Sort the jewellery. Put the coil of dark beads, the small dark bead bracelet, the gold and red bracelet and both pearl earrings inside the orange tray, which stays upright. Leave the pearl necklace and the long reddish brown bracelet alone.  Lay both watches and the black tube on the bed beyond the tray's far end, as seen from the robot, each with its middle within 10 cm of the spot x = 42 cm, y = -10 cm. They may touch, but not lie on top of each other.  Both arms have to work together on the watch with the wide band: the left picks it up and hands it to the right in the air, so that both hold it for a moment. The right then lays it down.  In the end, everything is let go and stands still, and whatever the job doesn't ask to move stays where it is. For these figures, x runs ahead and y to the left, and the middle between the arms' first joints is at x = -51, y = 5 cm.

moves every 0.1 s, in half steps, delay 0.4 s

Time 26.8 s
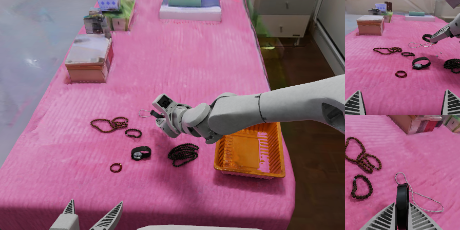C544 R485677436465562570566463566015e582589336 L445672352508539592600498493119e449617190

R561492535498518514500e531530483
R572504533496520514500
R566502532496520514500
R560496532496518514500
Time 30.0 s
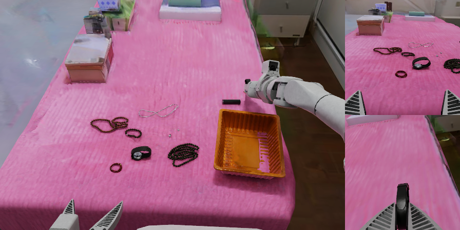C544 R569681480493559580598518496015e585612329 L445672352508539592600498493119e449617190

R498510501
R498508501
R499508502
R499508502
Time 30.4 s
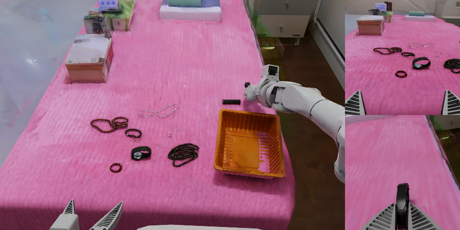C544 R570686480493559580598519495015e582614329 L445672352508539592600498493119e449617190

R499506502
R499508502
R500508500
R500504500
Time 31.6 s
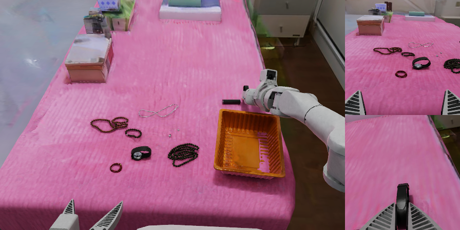C544 R569689481492559581598520495015e578617329 L445672352508539592600498493119e449617190

R500498500499502502520 L500500500500500500460
R500498500499502502520 L500500500500500500460
R500500500500500500512 L500500500500500500460
L500500500500500500468
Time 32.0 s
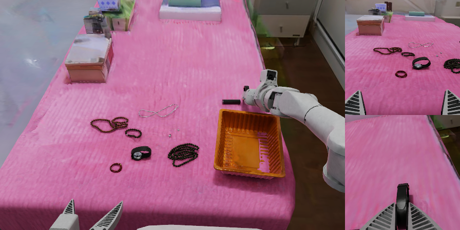C544 R569689481492559581598520495015e578618329 L445672352508539592600498493119e449617190

L500500500500500500479
hold
hold
hold
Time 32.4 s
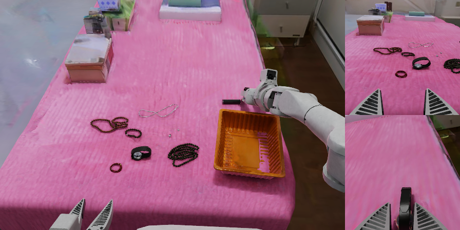C544 R569689481493558581598520495033e578618329 L445672352508539592600498493056e449617190

hold
R500488500 L501500511498504501500
R500476500 L502502523498508501500
R500458500500498500500 L505496543497516503500e424568538
R500446500500496500500 L509496554495522503500e400586559
R491436485501486498500 L515492562494532507500
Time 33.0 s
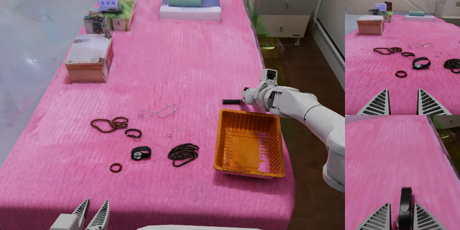C544 R569689481493558581598520495033e578618329 L445672352508539592600498493042e449617190

R481434470499478496500 L514490566494536507500
R493456478499486496500 L510488548497524503500
R487466470501482496500 L507490543497522503500
R473470452500470494500 L507498543492528506500
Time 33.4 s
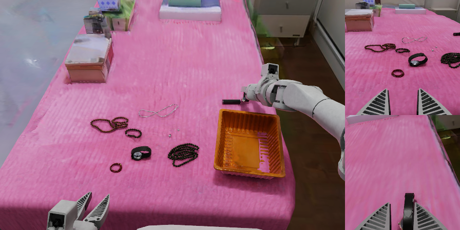C544 R568682479490559580598519498033e585613329 L445674359518545588598499480042e435630199

R483472461500476494500 L504496540494522507500
R481472460502476494500e534488480 L505494543494526507500
R468476448500466492500e535488478 L506500547492534506500
R470482441498464493500 L500498556492536508500
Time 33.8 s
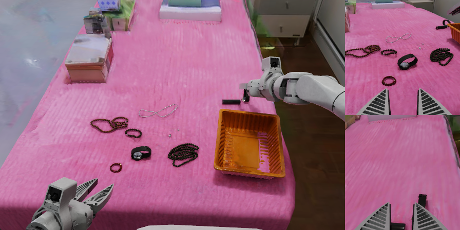C544 R563674473480560577598516513033e596607325 L447674368533550580592501461042e418643217

R471480443498464491500 L498496555491536510500
R472476447500462492500 L500496554491538510500
R470474449500462492500 L500492556491538510500
R471476451500464492500 L495490559491536510500
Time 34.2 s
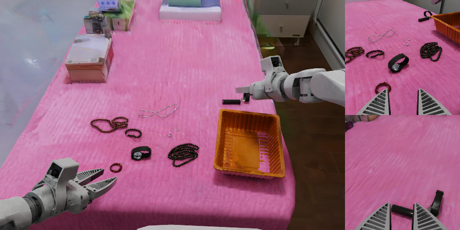C544 R557670462466562571593512535033e604603321 L448674376547556568582501442042e400644238

R469476453500462492500 L492488562493536511500e450398628
R471474453502462492500 L491486566494536509500e464388629
R470472455502464492500 L481484572495534511500
R467474452502464492500 L483476582497532510500
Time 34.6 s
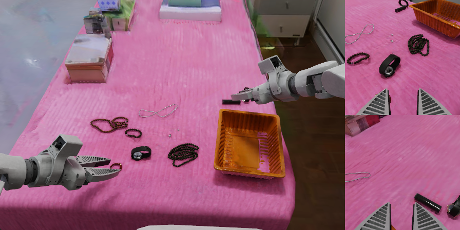C544 R551667452453564560582508556033e607599320 L450676383559563550565499424042e386635260

R465474454502462492500e486494513 L488468592498532508500
R465476452500462492500e484496514 L499464591500526506500e534402633
R462482447500462494500 L498460588505520505500e540394618
R461480444500462492500 L501464568508510502500e528426574
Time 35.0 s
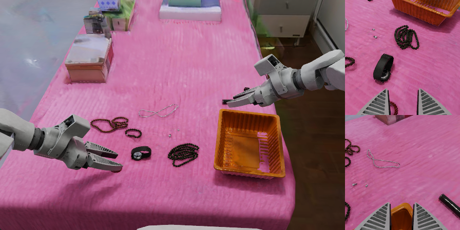C544 R544664439441568543561504579033e607595320 L452680393567571522539493408042e381615290

R463476445502464492500 L503466552508504500500e517460538
R474480466501478496500 L503480528
R477484469501482496500 L506492510
R475486462502480494500
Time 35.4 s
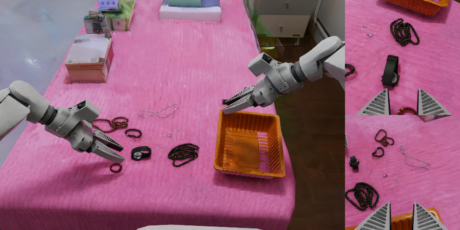C544 R537660427435572525537502593033e605593323 L454682403566574507522489403042e387602313

R474484464501480496500 Le498480501
R485490479501488498500 Le498476501
R488492484501492498500 L495484511
R488494482501492498500 L498490508
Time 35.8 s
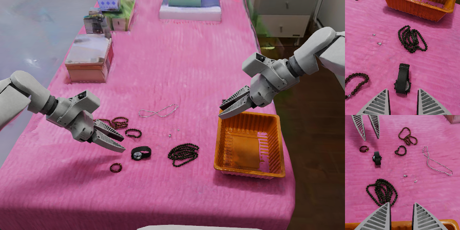C544 R532657418435575514521501598033e603591324 L454679408567574508521492403042e389597318

R486492482501492498500
R489494485501494498500
R493494488502494499500 Le498482501
R497496489 Le498478501
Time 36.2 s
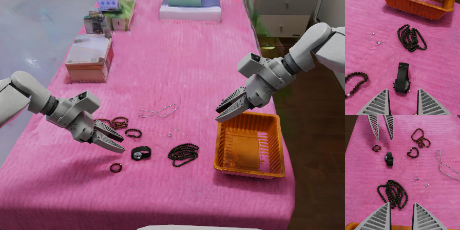C544 R529655414435575508513500599033e603589325 L454680407566574508521491403042e389595318

R496496491 L495486511
R496496493501498498500e500482500 L498490508
R496496493501496498500e499480502
R490486499
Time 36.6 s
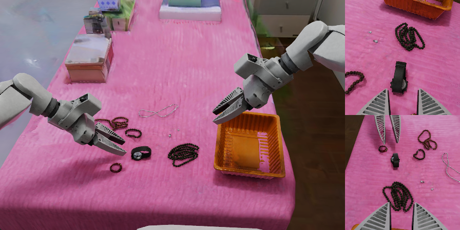C544 R527654410435576505508500600033e603588324 L455681406566574507520490403042e390594319

R493490502
R496496501 Le498488499
R496496501 Le498488499
R496496501 L498490508
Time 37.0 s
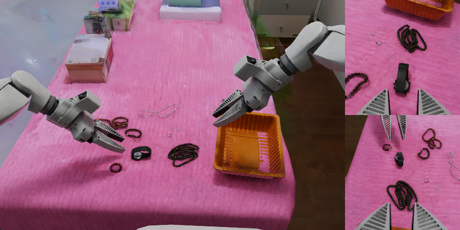C544 R527655408436577504507501600033e604586324 L454679407566574508521492402042e390592319

R496498499 L499494504
hold
hold
R499496502
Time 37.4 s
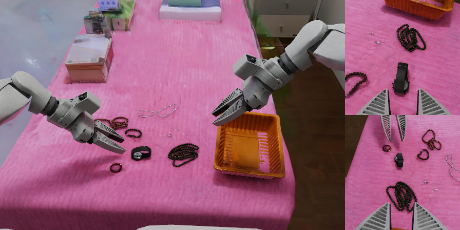C544 R526654408436577504506500600033e604585324 L454680407566574507521491403042e390591319

R499496502
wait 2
L504504501
L508508502
L512514501500498500500
L515520500
L517526496
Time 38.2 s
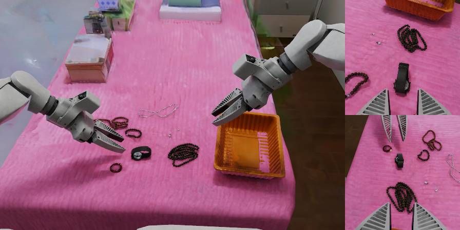C544 R526653408436577504506500600033e604585324 L454679408566574508521492403042e390591319

L521528497500498500500
L519528497e505500505
L516528494e508498510
L515512506
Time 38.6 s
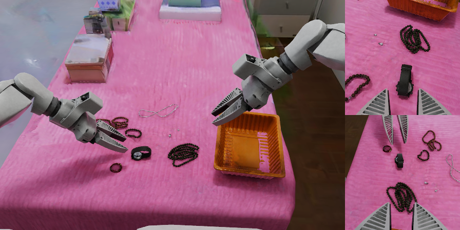C544 R526653408436577504506500600033e604585324 L456681409566574510522493403042e390592319

L515514504
L515518500
L511518499
L507514498
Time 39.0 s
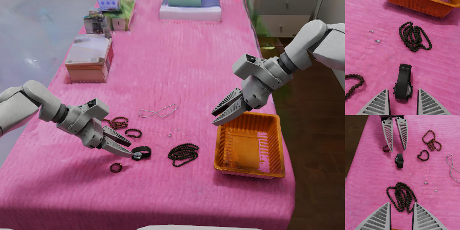C544 R526653408436577504506500600033e604585324 L460687409566574510523493403042e391592321

L505514497
L505514497
L505514495
L505514497
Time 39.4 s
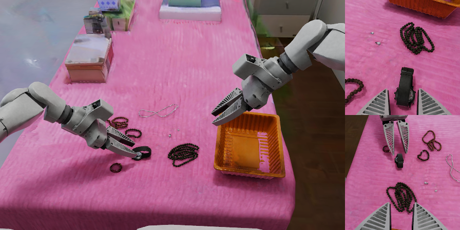C544 R526653408436577504506500600033e604585324 L462688410566574510523493403042e392593322

L505514495e506494508
L505512497e504492507
L502496507
L501498504
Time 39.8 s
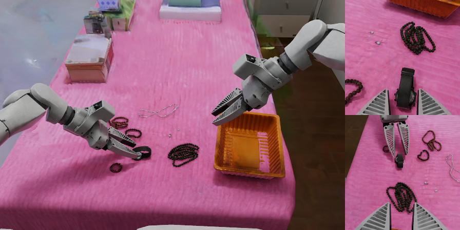C544 R526653408436577504506500600033e604585324 L463689410567574511523493403042e393594322

hold
hold
hold
L501502498498500499495
